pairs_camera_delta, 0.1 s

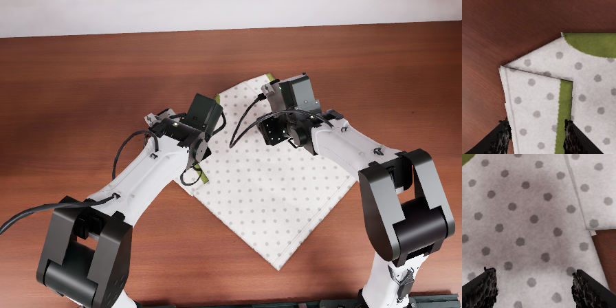R 94 -77 943, -33 -12 94, 87 -42 25, 49. L -117 5 879, -22 7 97, 82 -52 22, 35. Camera 895, -1 -37 -93

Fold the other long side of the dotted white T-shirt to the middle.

R: position x=+22 y=-19 z=-17 rotation rx=+4.3 ry=-4.3 rz=-10.8 grip=+1 | L: position x=+12 y=-3 z=+9 rotation rx=-2.1 ry=+1.5 rz=-1.6 grip=-1
